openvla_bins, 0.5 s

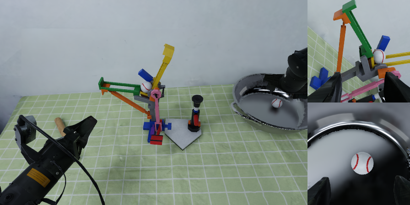R 431 -36 629, 35 29 89, 84 32 -43, 57. L -156 55 450, 40 -60 70, 46 -52 -71, 39. Camera 547, -7 -71 -70

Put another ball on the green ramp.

134 128 132 130 129 131 147 128 128 128 128 128 128 101
